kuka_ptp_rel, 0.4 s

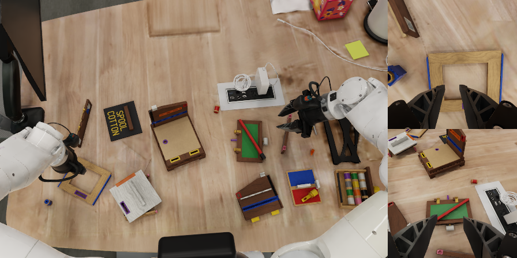R joints -139 42 99 -77 81 -18 57, 456 -294 191, 14 63 -77, 98 -22 0, 37. L joints 142 37 -101 -93 -92 40 -18, 385 381 70, 4 -4 -100, -54 -84 1, 21. Camera 16 -1 1169, 40 -2 -91, -7 -100 -1

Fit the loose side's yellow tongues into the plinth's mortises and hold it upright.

R: GRIP(36.6)
L: PTP_REL {A1 -4.20, A2 0.88, A3 -2.59, A4 -14.66, A5 -6.01, A6 -1.23, A7 9.94}
L: GRIP(19.6)
